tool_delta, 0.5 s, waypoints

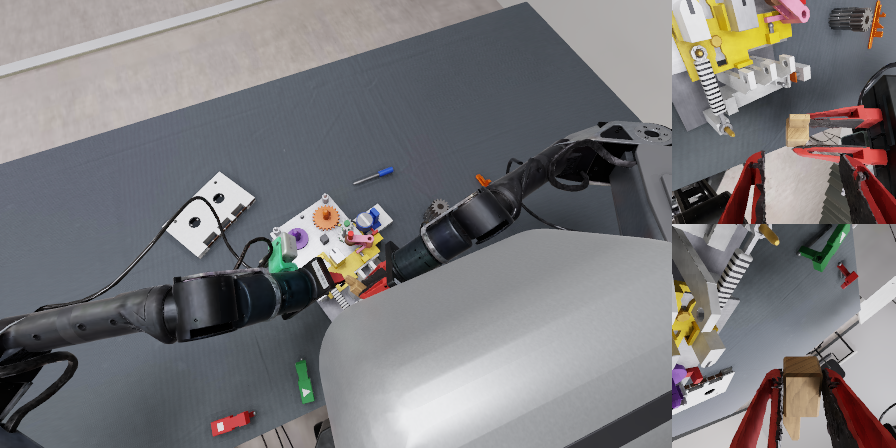R 51 592 113, -69 63 -35, -9 -55 -83, 18. L -7 540 111, 59 76 28, 68 -65 34, 36. Camera 773, 0 93 38, 100 0 0

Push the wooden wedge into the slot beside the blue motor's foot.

R501502500500500499482 L501500507500500500491
